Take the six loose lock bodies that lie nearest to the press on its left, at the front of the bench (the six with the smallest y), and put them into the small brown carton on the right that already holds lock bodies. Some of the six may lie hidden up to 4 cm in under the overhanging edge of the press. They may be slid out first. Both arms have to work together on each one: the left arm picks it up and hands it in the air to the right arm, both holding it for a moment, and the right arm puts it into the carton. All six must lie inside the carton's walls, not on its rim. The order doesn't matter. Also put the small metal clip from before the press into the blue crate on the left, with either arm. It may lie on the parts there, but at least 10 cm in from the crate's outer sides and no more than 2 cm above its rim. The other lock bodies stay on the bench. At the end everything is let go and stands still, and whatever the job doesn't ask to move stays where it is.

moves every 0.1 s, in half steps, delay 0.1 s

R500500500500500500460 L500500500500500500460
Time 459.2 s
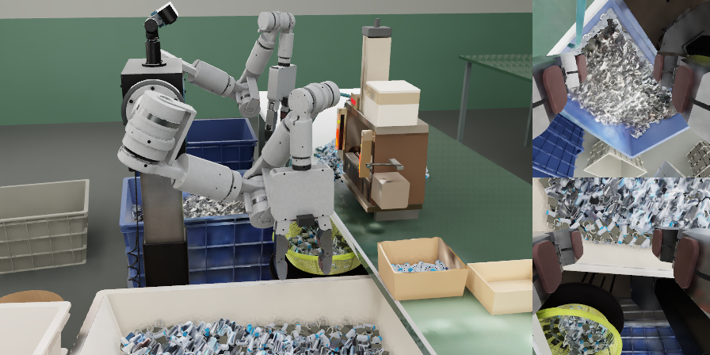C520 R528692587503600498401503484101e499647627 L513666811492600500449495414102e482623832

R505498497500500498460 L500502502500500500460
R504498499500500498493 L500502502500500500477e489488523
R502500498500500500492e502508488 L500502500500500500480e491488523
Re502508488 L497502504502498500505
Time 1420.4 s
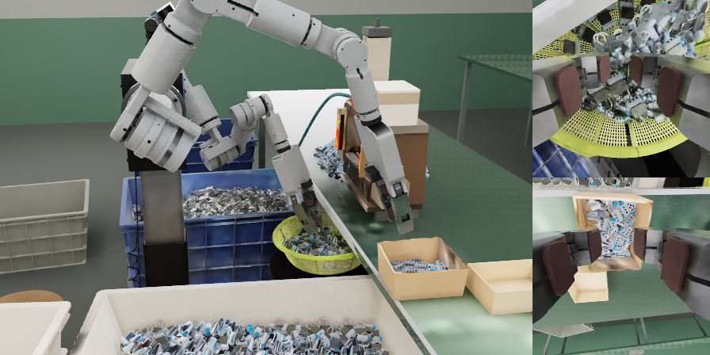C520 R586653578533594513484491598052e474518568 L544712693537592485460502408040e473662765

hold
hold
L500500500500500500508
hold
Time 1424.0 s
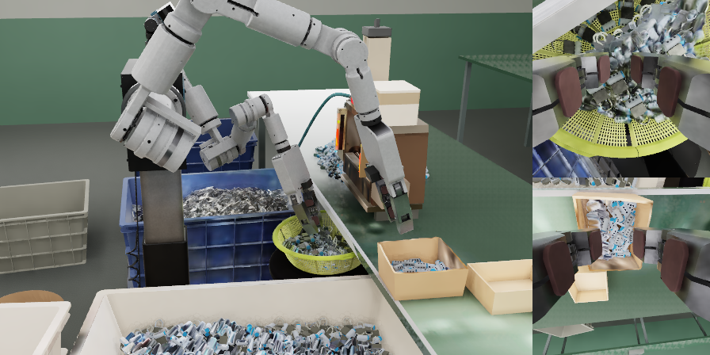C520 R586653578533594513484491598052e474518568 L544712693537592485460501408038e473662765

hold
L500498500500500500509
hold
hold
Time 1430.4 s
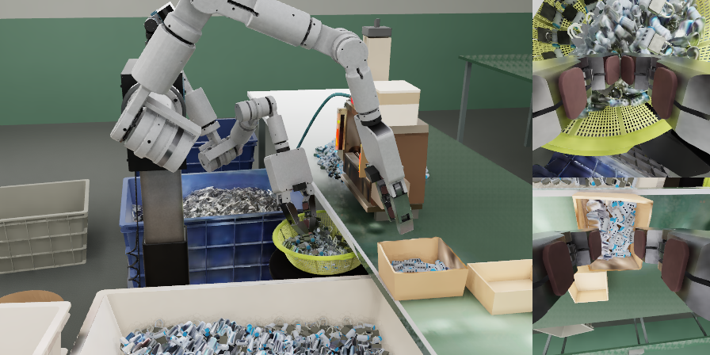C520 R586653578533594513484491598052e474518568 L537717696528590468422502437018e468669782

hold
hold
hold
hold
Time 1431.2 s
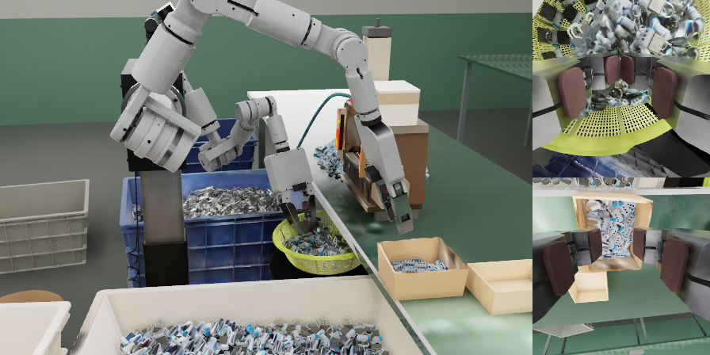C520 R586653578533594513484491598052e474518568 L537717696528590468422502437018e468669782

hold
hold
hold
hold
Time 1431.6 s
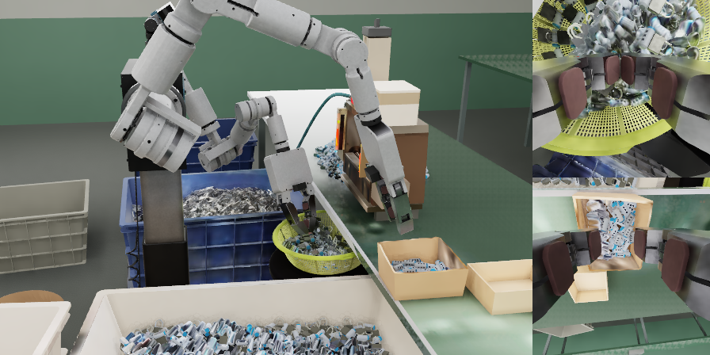C520 R586653578533594513484491598053e474518568 L537717696528590468422502437018e468669782

hold
hold
hold
hold
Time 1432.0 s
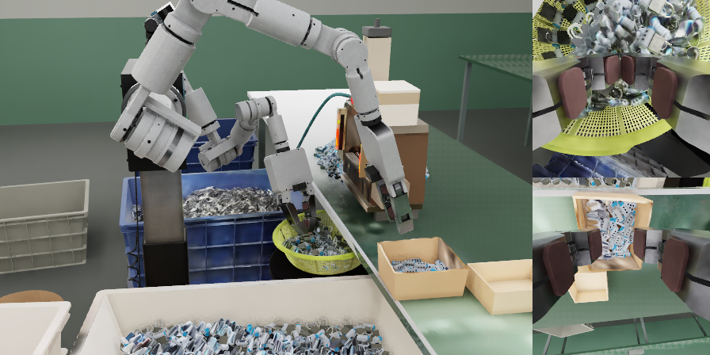C520 R586653578533594513484491598051e474518568 L537717696528590468422502437018e468669782

hold
hold
hold
hold
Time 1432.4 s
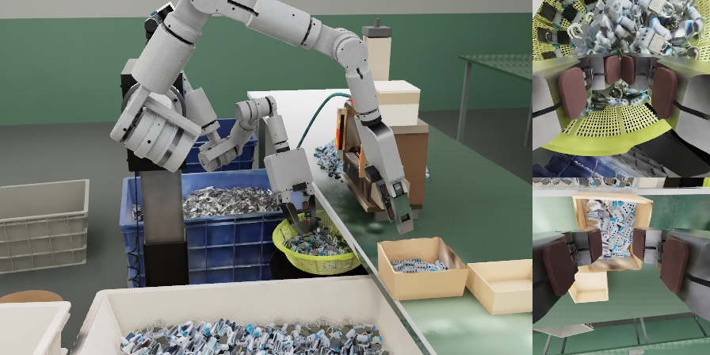C520 R586653578533594513484491598052e474518568 L537717696528590468422502437018e468669782

hold
hold
hold
hold
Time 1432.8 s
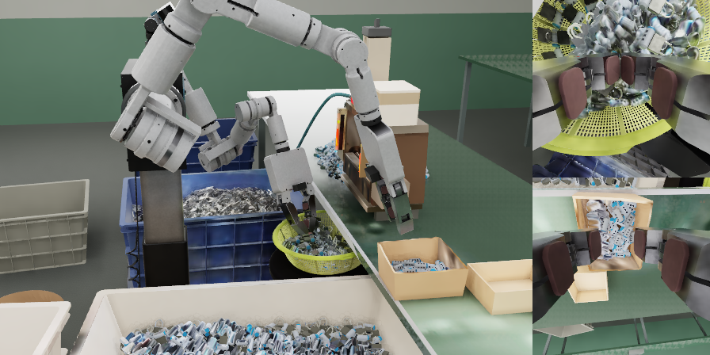C520 R586653578533594513484491598053e474518568 L537717696528590468422502437018e468669782

hold
hold
hold
hold
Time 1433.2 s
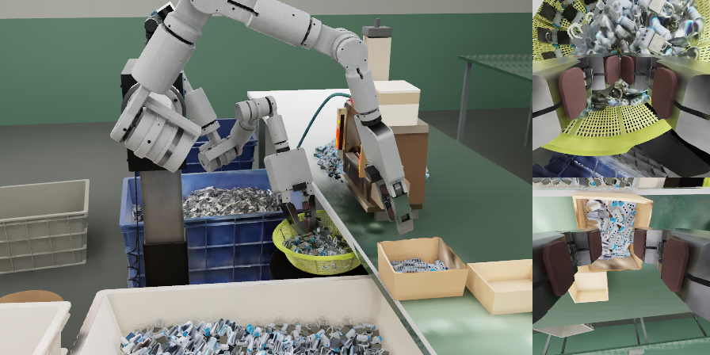C520 R586653578533594513484491598051e474518568 L537717696528590468422502437018e468669782

hold
hold
hold
hold
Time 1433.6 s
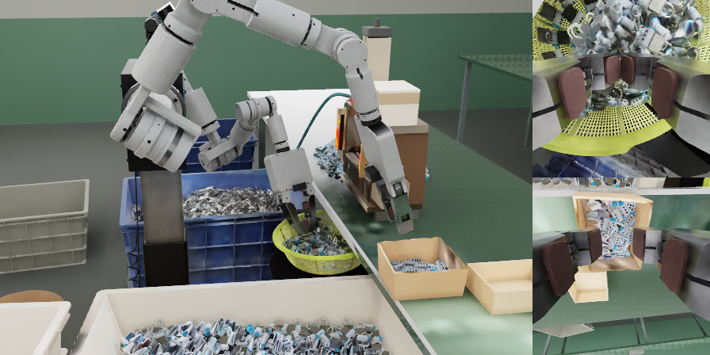C520 R586653578533594513484491598052e474518568 L537717696528590468422502437018e468669782

hold
hold
hold
hold
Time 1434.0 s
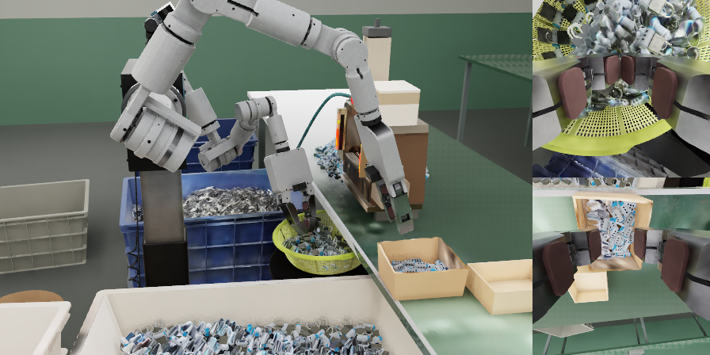C520 R586653578533594513484491598053e474518568 L537717696528590468422502437018e468669782

hold
hold
hold
hold
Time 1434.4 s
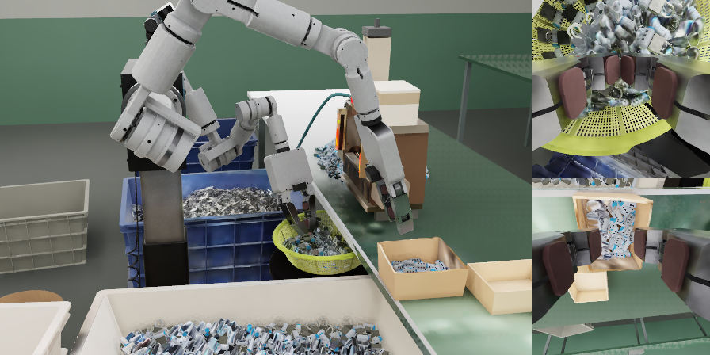C520 R586653578533594513484491598052e474518568 L537717696528590468422502437018e468669782

hold
hold
hold
hold
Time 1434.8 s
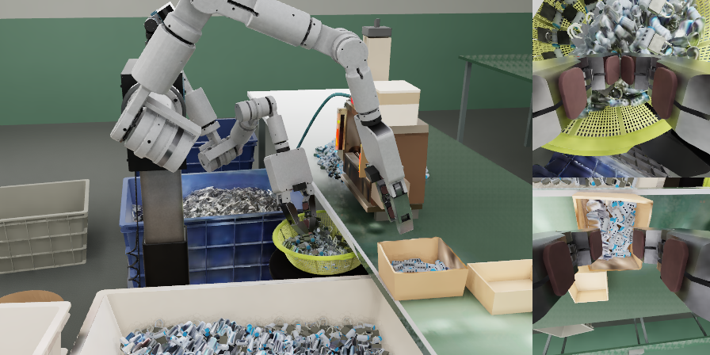C520 R586653578533594513484491598052e474518568 L537717696528590468422502437018e468669782

hold
hold
hold
hold
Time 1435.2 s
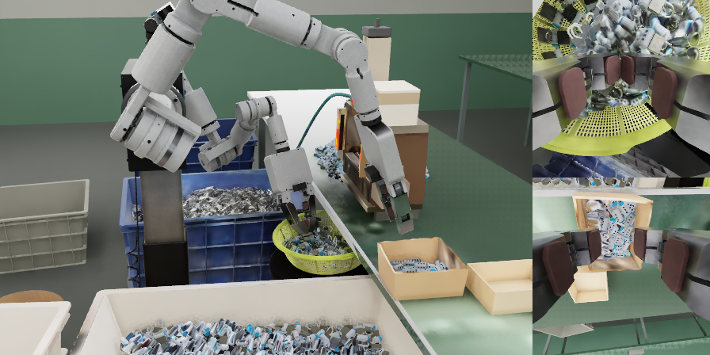C520 R586653578533594513484491598053e474518568 L537717696528590468422502437018e468669782

hold
L498506502
L495512503
L498514502
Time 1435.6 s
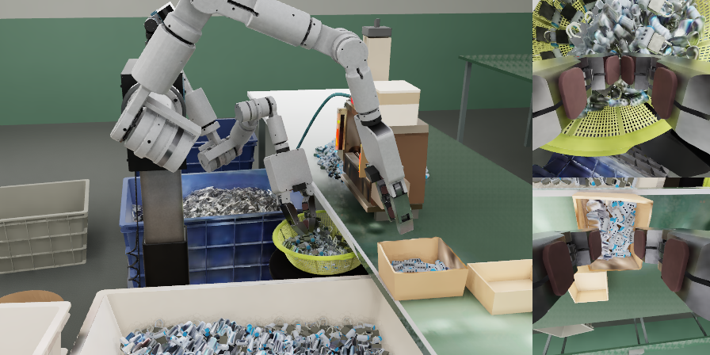C520 R586653578533594513484491598052e474518568 L537717696528590468422502437018e468669782

L500514502
L500510500
L498508500
L500504498
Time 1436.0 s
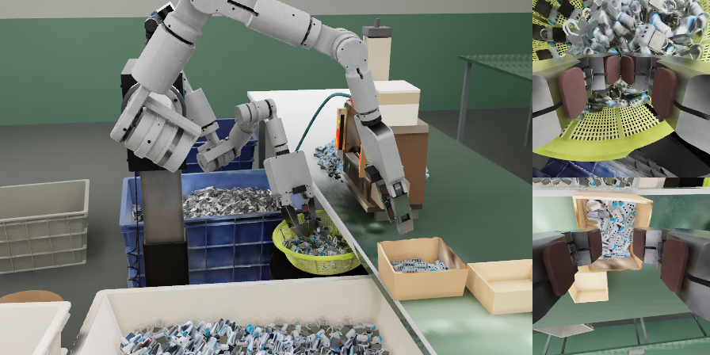C520 R586653578533594513484491598052e474518568 L537719695528590467422501437018e467670782

L505502495e498502486
L507500493e499500482
L505500493
L505500493
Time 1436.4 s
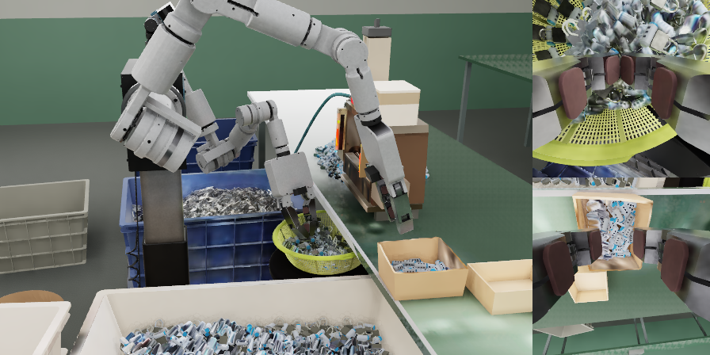C520 R586653578533594513484491598053e474518568 L538720695528590468422502437017e466670781

L505500493
L505500493
L507500493
L503496496
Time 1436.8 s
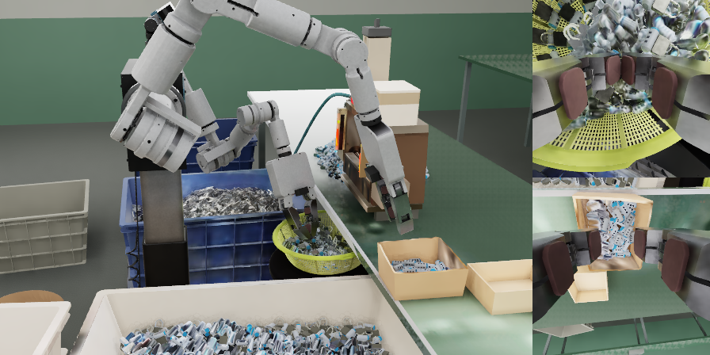C520 R586653578533594513484491598052e474518568 L539720694528590468422502437017e467670780

L500494500
L500488500
L500482500
L505478497500500500521
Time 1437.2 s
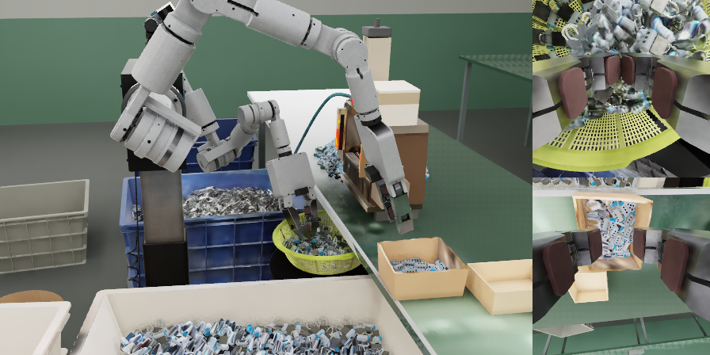C520 R586653578533594513484491598051e474518568 L539719694527591468422502437018e468669779

L509474495500500500521
L511478496500500500505
L508484497e517484507
L506488499e517484511
